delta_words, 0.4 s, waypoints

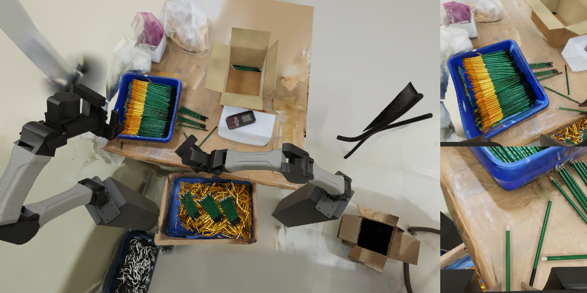R -100 986 309, -50 74 45, 64 -2 76, 25. L -360 735 367, 39 66 64, 86 0 -52, 73. Camera 1000, 1 93 36, 100 -1 0

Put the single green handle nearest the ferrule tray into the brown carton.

R left 9 down 10 away 3 tipleft 1 close 1 L right 0 tipaway 0 open 1
